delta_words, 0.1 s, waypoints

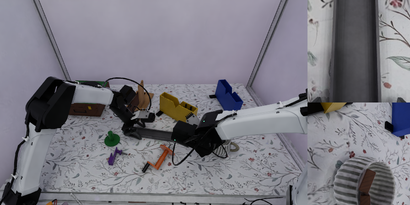R 207 553 416, 38 68 62, 75 -62 22, 31. L -73 637 530, 55 83 -11, -20 0 -98, 73. Camera 654, -1 65 76, 100 2 0

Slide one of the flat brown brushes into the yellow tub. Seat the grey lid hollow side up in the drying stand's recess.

R right 9 down 5 away 7 tipaway 1 cw 1 close 1 L right 6 down 1 away 2 tipright 1 close 1
